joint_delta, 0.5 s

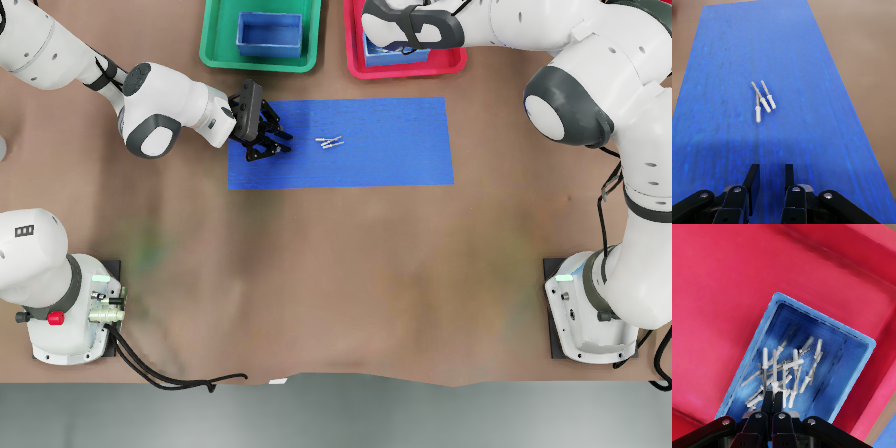R joints 40 41 -5 -97 4 137 92, 546 -125 44, 0 -1 -100, -84 -54 0, 4. L joints 16 51 -42 -144 46 196 40, 314 104 17, -7 -69 -72, -99 11 0, 24. Camera -158 -23 1257, 23 1 -97, 0 -100 -1

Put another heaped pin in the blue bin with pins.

R500500500500500500500515 L500500500500500500500501
